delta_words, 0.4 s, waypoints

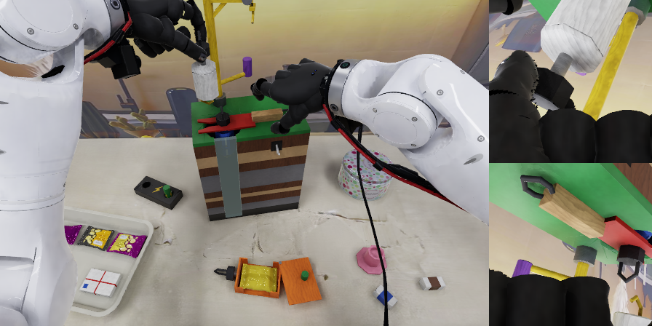R 42 340 456, -42 89 19, 35 35 -87, 55, tips -47 -111 209, -31 -171 210, -30 -119 117, -5 -123 123, 0 -119 94. L -81 227 483, 81 58 10, -11 -1 99, 24, tips -3 122 219, 1 151 206, -11 112 130, -3 124 111, 16 121 105. Camera 673, -3 72 69, 100 4 0

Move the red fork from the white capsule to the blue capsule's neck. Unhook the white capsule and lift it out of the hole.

R left 6 near 65 tipaway 24 ccw 14 tipright 2 open 2t501499500l500500500 L left 13 down 33 near 58 tipaway 21 cw 12 tipleft 1 close 24t500500500i500500500
